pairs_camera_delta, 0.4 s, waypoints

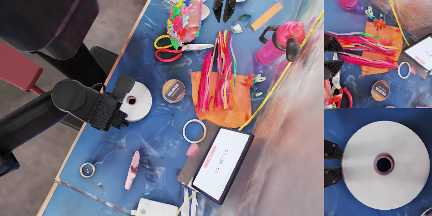R -155 50 859, 0 18 98, 90 44 -8, 13. L 195 -295 756, 1 71 71, -100 1 0, 14. Camera 875, 0 -18 -98

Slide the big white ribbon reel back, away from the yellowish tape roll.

R: position x=+7 y=-14 z=+3 rotation rx=+0.0 ry=+0.0 rz=+0.0 grip=+1 | L: position x=+0 y=+0 z=+0 grip=+1
